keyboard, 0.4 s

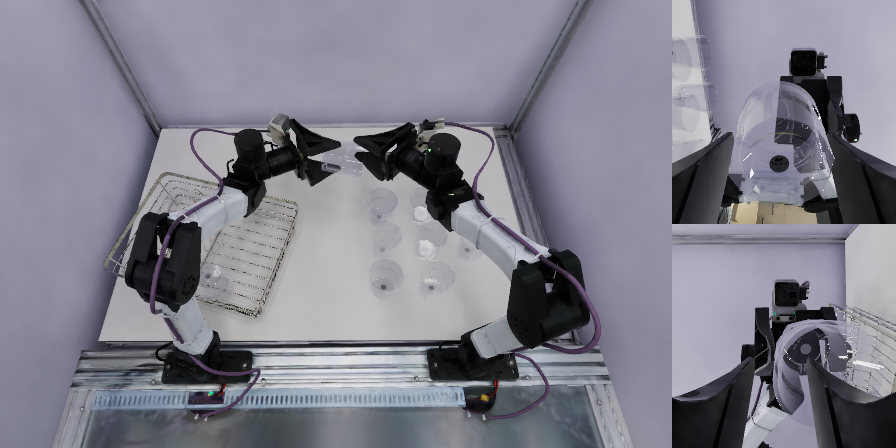R 51 639 571, -70 8 71, 6 100 -4, 44. L -9 674 576, 90 3 44, 2 -100 2, 73. Camera 960, -1 86 51, 100 1 0

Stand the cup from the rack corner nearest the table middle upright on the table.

R> x44 L> x41
